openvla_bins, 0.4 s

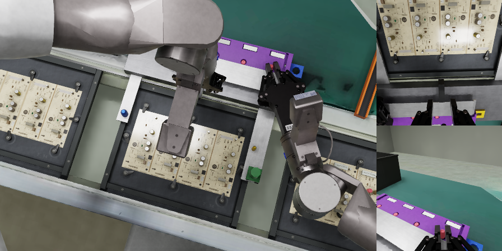R 161 -111 836, -23 -90 37, 97 -23 3, 7. L 21 -74 801, 5 14 99, -96 -26 8, 28. Camera 854, -2 -22 -98

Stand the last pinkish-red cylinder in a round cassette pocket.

129 128 129 128 128 128 74 128 128 128 128 128 128 106
